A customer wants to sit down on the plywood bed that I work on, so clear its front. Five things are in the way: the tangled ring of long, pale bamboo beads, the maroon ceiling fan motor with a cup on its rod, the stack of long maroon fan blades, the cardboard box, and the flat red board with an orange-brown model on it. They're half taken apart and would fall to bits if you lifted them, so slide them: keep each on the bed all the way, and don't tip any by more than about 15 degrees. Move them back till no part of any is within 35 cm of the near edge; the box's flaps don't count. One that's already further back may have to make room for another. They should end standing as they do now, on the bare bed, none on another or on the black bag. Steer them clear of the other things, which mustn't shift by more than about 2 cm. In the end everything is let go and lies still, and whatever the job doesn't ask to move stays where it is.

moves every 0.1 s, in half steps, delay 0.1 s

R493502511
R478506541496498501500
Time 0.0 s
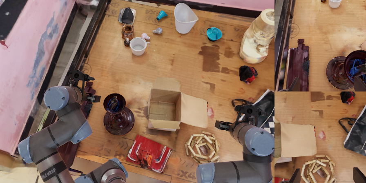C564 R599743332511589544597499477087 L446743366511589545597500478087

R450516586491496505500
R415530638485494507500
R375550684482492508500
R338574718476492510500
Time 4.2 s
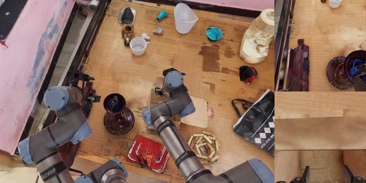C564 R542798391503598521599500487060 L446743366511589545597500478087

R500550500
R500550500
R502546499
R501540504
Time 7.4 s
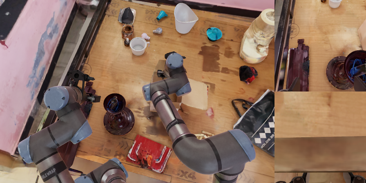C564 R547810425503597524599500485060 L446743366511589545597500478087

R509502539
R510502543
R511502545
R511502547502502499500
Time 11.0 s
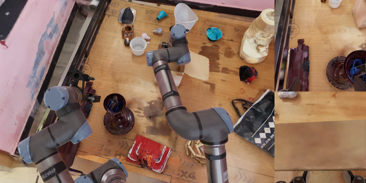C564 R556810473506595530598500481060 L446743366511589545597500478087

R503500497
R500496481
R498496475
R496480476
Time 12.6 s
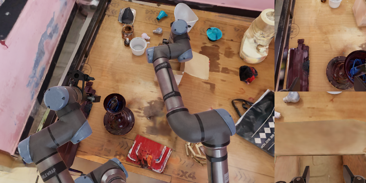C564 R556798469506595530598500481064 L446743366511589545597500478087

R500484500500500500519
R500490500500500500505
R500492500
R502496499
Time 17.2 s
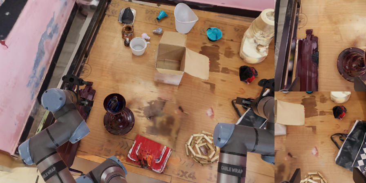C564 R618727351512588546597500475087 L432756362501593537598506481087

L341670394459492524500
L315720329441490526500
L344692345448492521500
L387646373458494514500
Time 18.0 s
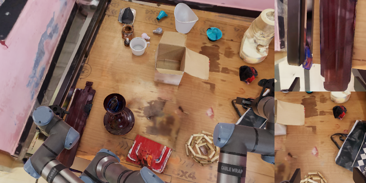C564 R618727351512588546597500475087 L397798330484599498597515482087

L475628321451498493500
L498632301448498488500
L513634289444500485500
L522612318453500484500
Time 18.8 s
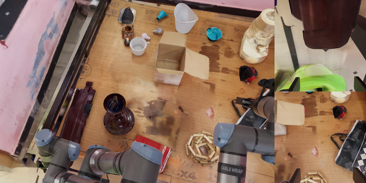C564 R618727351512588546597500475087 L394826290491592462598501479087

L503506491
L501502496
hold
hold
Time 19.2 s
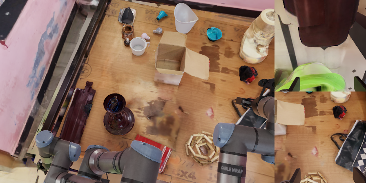C564 R618727351512588546597500475087 L395827288492592461598500479087

hold
L499512503498500501471
L496524506500500500471
L494534508500500500471
L492542509
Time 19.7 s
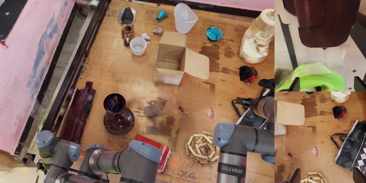C564 R618727351512588546597500475087 L395828288492592461598500479082

L494536508500500500481
L494538508500500500468
L495540510500500500473
L493542511500500500473
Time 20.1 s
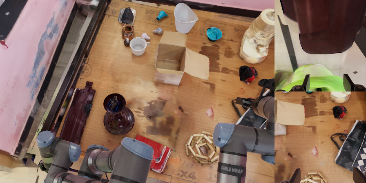C564 R618727351512588546597500475087 L394832289491592461598500479058

L493544511499502498473
L497540516499502498483
L500534519
L503524528502500499500
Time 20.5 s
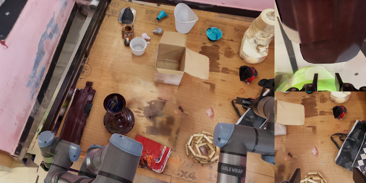C564 R618727351512588546597500475087 L393837290492592461598500479031

L507516535506500498500
L510510543508500499500
L509504547510500499500
L510502549510500499500
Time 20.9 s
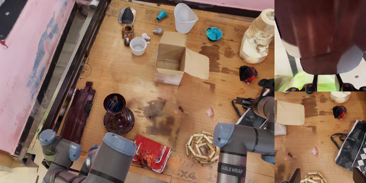C564 R618727351512588546597500475087 L393840294492592462598500479031

L509502539508500498500
L509502539508500498500
L509502539508500498500
L509502541509500497500
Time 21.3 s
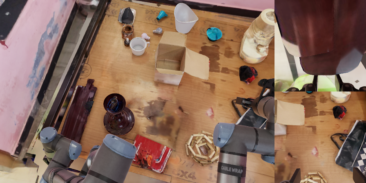C564 R618727351512588546597500475087 L395840299493593465598500479031

L510502543509500497500
L509500541509500497500
L509500539508500498500
L507500535508500499500
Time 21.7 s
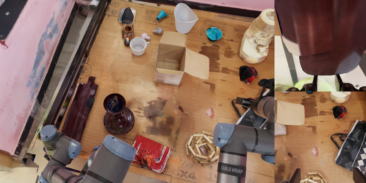C564 R618727351512588546597500475087 L396840304494595469598500479031

L505500528
L504500526
L504500524506500498500
L504500524
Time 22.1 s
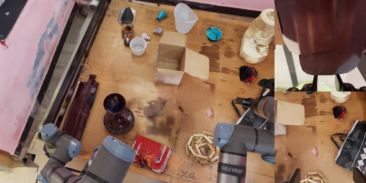C564 R618727351512588546597500475087 L396840307494595471598500479031

L505500522
L504502520504500499500
L504502520
L504500518504500499500
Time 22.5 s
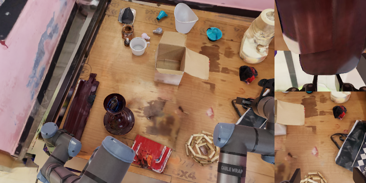C564 R618727351512588546597500475087 L397840310494596472598500479031

L503500516
L503500516
L502500514504500499500
L502500512
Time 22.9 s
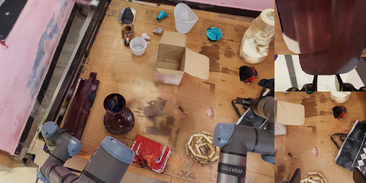C564 R618727351512588546597500475087 L397840312495596474598500479031

L504500511
L504500511
L503500509
L501500510502500499500
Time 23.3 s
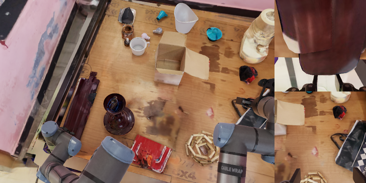C564 R618727351512588546597500475087 L397840313495597475598500479031

L501500510
L501500510
L502500512504500499500
L502500512
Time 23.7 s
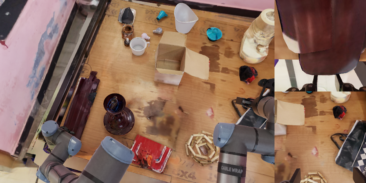C564 R618727351512588546597500475087 L398840314495597475598500479031

L502500512
L502500508
L502500506
L501500504
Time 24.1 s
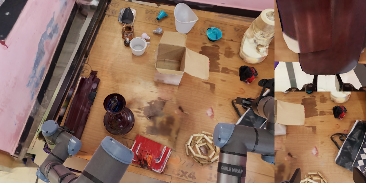C564 R618727351512588546597500475087 L398840315495597476598499479031

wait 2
L502500514
L504500526
L507500535
L510500543
L511500545502500499500
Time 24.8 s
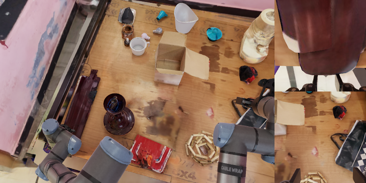C564 R618727351512588546597500475087 L398840318495597476598499479031

L511500547
L511500547
L511500545
L511500545
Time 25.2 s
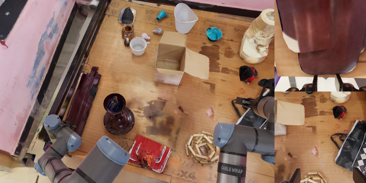C564 R618727351512588546597500475087 L400840323495597477598500479031

L511500545
L511502545
L511502547502500499500
L511502547
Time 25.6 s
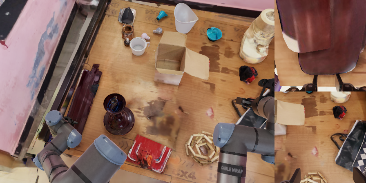C564 R618727351512588546597500475087 L401840329496597477598499479031

L511500547
L510500549
L510500549
L508500537
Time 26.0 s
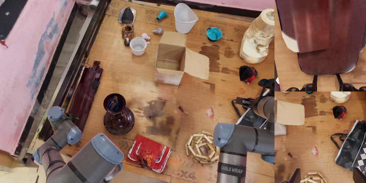C564 R618727351512588546597500475087 L402840334496598478598499479031

L508500537
L508500537
L509500541
L511500545502500499500
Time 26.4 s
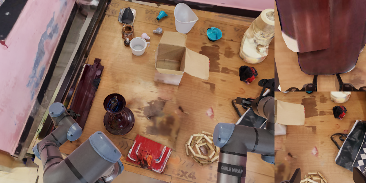C564 R618727351512588546597500475087 L403840339496598478598499479031

L511500547
L511502547
L512502549
L512502549
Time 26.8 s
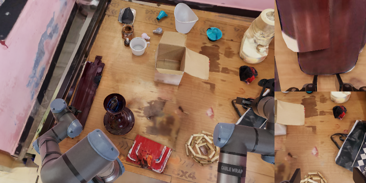C564 R618727351512588546597500475087 L405840345496598479598499479031

L508500537
L508500537
L508500537
L509500541502500499500
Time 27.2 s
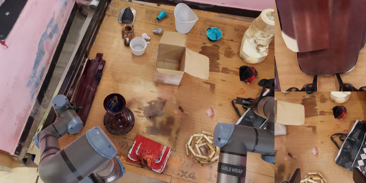C564 R618727351512588546597500475087 L406840349496598479598499479031

L511500545
L511500547
L511500547
L511502547
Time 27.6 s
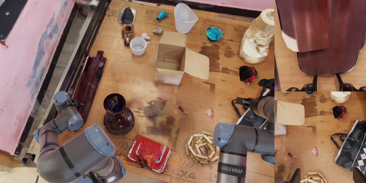C564 R618727351512588546597500475087 L407840355496598480598499479031

L512502549
L508502537
L508500537502500499500
L509500539
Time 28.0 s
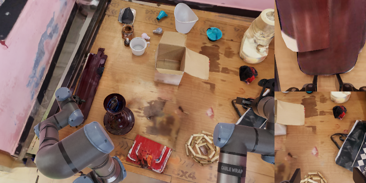C564 R618727351512588546597500475087 L408841361496598480598499479031

L509500541
L511500545
L511500547
L511500547
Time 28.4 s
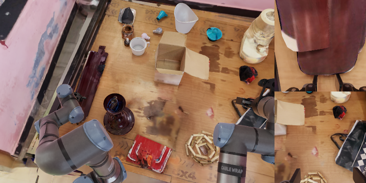C564 R618727351512588546597500475087 L409840366496598481598499479031

L511502547
L509502547503502501500
L508502537
L508500537
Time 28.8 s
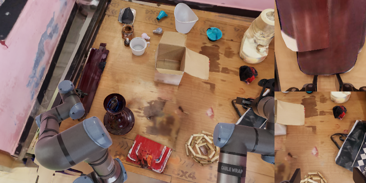C564 R618727351512588546597500475087 L411841371496598481598499478031

L509500539
L508500544
L509500546
L509502547
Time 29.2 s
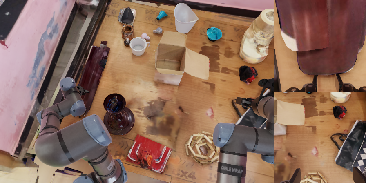C564 R618727351512588546597500475087 L412840376496598482598500478031

L511502547
L511502547
L511500547502500499500
L508500537
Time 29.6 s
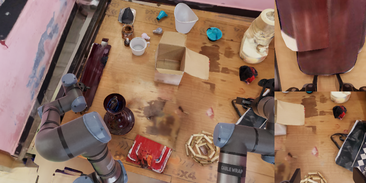C564 R618727351512588546597500475087 L413841382496598482597500478031

L508500537
L509500539
L510502543
L511502545
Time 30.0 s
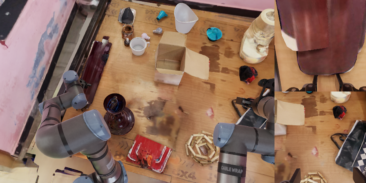C564 R618727351512588546597500475087 L414840387496599483598500478031

L511502547
L509502547
L509500547
L509500547502500499500
